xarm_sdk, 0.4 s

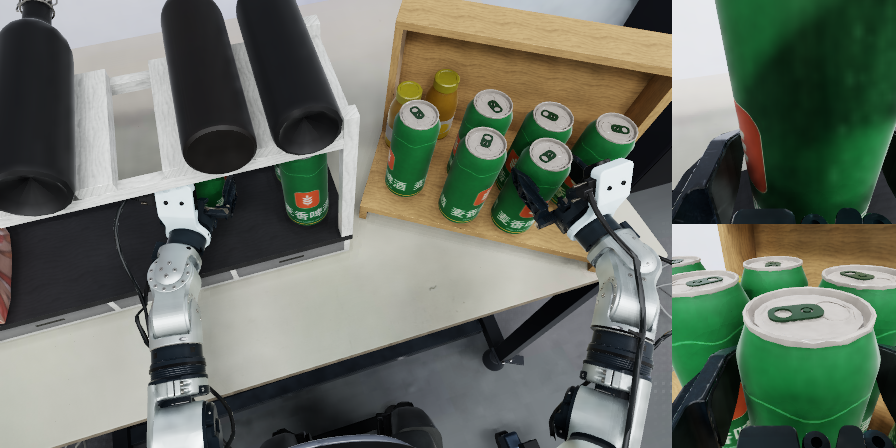R 400 -329 173, 97 23 -5, 23 -97 -2, 72. L 493 135 122, 97 -22 -6, -22 -98 1, 71. Camera 64 9 681, 49 -8 -87, -16 -99 0
right.set_servo_cartesian([399.5, -329.5, 173.3, -160.5, -87.1, -6.1])
right.set_gripper_position(710)
left.set_servo_cartesian([493.2, 135.2, 122.4, 166.5, -86.6, 0.9])
left.set_gripper_position(701)

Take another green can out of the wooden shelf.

right.set_servo_cartesian([402.1, -326.2, 172.5, -157.7, -86.9, -8.4])
right.set_gripper_position(513)
left.set_servo_cartesian([495.2, 129.7, 134.0, 183.7, -88.4, -17.0])
left.set_gripper_position(850)
